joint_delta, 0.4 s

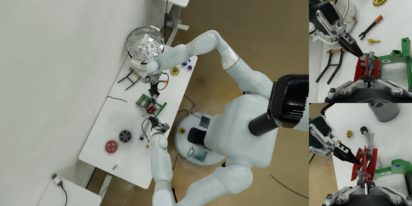R joints 42 69 -115 68 100 -21 -55, 494 -33 175, -24 61 -76, 81 -30 -50, 7. L joints -38 -46 108 -109 -34 4 -5, 488 22 171, 42 -65 -64, -77 11 -62, 2. Camera 390 213 1336, 9 -21 -97, -93 -37 0

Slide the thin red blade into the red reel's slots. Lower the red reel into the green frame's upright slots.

R497507505496504494504493 L500500500500500500500498
